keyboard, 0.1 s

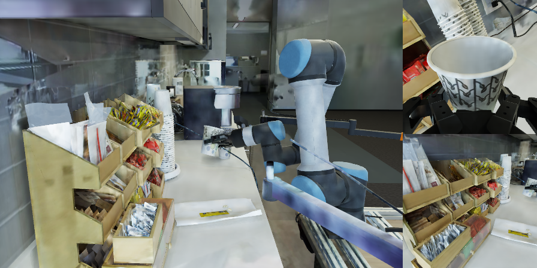R 37 367 1351, -88 29 38, 47 40 78, 69. Camera 542, 0 23 97, 100 0 0

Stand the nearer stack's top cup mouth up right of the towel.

> f15 i4 q2 l4 x1
